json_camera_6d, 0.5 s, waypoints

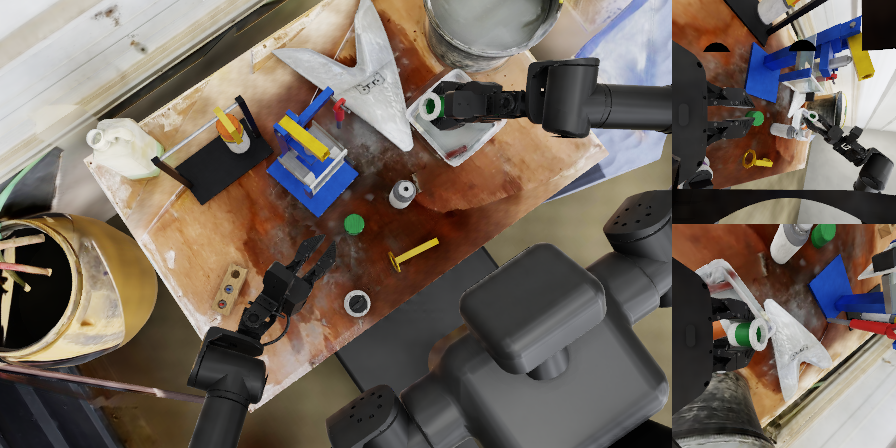R 223 -261 1174, -46 -13 88, -1 -99 -15, 46. L -23 44 1113, 50 -60 62, 83 55 -13, 20. Camera 1210, 0 -12 -99
{"right": {"position": [0.223, -0.261, 1.174], "rotation": [-0.887, 0.075, -0.455, -0.007, -0.989, -0.150], "gripper": 0.046}, "left": {"position": [-0.023, 0.044, 1.113], "rotation": [0.263, -0.580, -0.771, 0.828, 0.546, -0.128], "gripper": 0.020}}

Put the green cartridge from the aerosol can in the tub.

{"right": {"position": [0.225, -0.257, 1.196], "rotation": [-0.889, 0.072, -0.451, -0.007, -0.989, -0.145], "gripper": 0.000}, "left": {"position": [-0.079, 0.078, 1.104], "rotation": [0.254, -0.670, -0.698, 0.876, 0.465, -0.127], "gripper": 0.020}}
